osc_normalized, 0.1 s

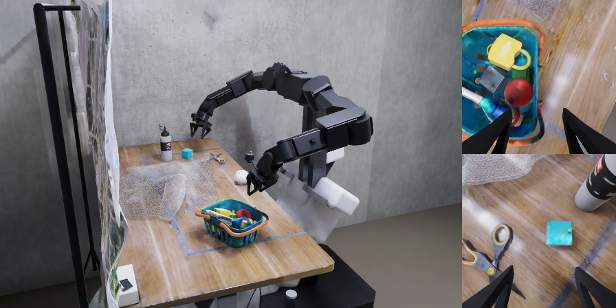R 363 -471 122, 45 34 -83, 61 -79 0, 69. L 385 412 171, 26 -37 -89, -91 -41 -9, 58. Camera 947 1686 824, -32 -88 -34, -94 34 0

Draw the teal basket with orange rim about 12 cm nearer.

[0.000, 0.000, 0.000, 0.000, 0.000, 0.000, -0.39, 0.000, 0.000, -0.006, 0.000, 0.000, 0.000, -0.19]
